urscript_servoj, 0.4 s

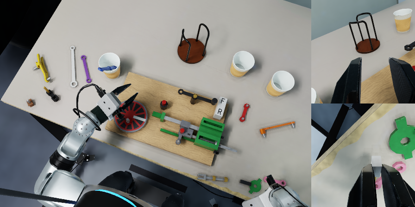R joints -28 -88 32 21 -37 -54 48, 228 -343 45, 13 -8 -99, 63 77 2, 8. L joints 1 28 4 -36 -12 23 -18, 314 147 159, 92 -38 -9, -39 -88 -25, 28. Camera 61 -52 944, 30 14 -94, 43 -90 0
servoj([-0.4914, -1.5428, 0.5580, 0.3646, -0.6446, -0.9466, 0.8338]) # right
rq_move(230) # right
servoj([0.0093, 0.4871, 0.0785, -0.6197, -0.2152, 0.4088, -0.3185]) # left
rq_move(166) # left

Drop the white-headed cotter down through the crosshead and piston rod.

servoj([-0.6032, -1.4966, 0.5633, 0.5404, -0.9103, -1.1668, 0.6334]) # right
rq_move(255) # right
rq_move(161) # left
